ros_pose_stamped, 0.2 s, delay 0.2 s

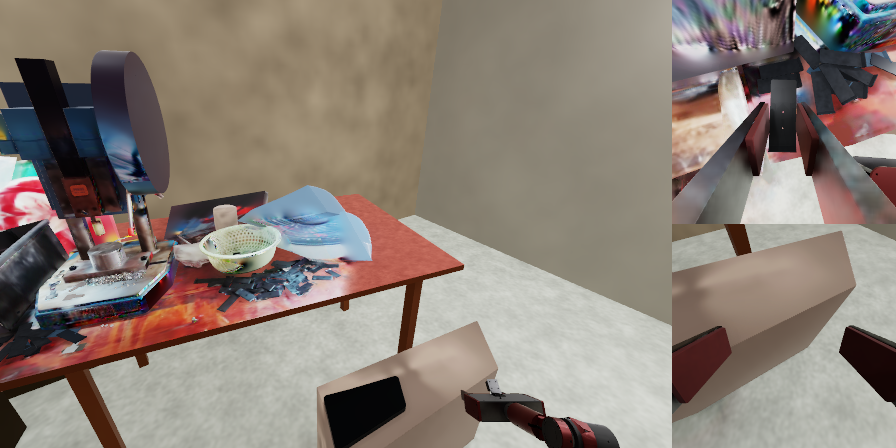R 631 -416 -272, 74 1 -67, 1 -100 -1, 92. L 468 738 62, 55 3 -84, 8 -100 1, 22. Base. Camera 80 1 505, 91 0 -41, 0 -100 1
right_pose: {position: {x: 0.6313, y: -0.4161, z: -0.2716}, orientation: {x: -0.913, y: -0.004, z: -0.407, w: 0.005}}
right_gripper: {position: 0.0915}
left_pose: {position: {x: 0.4684, y: 0.7375, z: 0.0617}, orientation: {x: -0.957, y: -0.037, z: -0.287, w: 0.006}}
left_gripper: {position: 0.0221}
base: {forward: 0.0000, left: 0.0000, turn_left: 0.000}

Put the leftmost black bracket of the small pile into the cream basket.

right_pose: {position: {x: 0.6313, y: -0.4160, z: -0.2717}, orientation: {x: -0.914, y: -0.004, z: -0.407, w: 0.005}}
left_pose: {position: {x: 0.4818, y: 0.7063, z: 0.0760}, orientation: {x: -0.954, y: -0.045, z: -0.297, w: 0.010}}
left_gripper: {position: 0.0158}
base: {forward: 0.0000, left: 0.0000, turn_left: 0.001}
